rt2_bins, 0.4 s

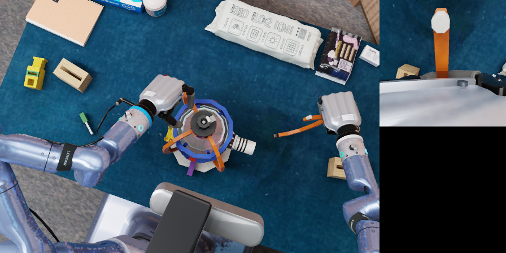R 536 -281 223, -11 11 -99, 86 51 -4, 9, tips -22 91 129, -27 119 129, -29 84 76, -47 87 73, -63 88 64. L 405 63 308, -18 -70 -69, 98 -11 -14, 41, tips 33 78 135, 38 138 133, 36 85 76, 53 87 71, 71 91 66. Camera 214 -22 1363, 16 6 -99, 35 -94 0

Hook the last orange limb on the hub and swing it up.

0 152 192 112 155 139 162 255 128 128 128 128 128 128 128 128 128 128 128 128 128 128 128 128 128 128 128 128 128 131 128 128 128 128 128 128 128 128 128 128 128 128 128 128 128
